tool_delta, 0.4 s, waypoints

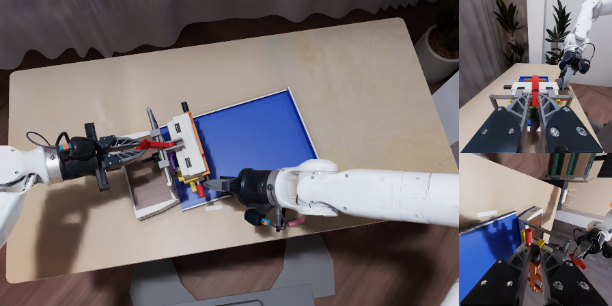R -40 848 213, -82 55 17, -57 -80 -18, 14. L -193 781 268, 91 30 29, 31 -1 -95, 10. Camera 999, 0 95 32, 100 0 0

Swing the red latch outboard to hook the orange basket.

R500500500500500500486 L527501511500472501496
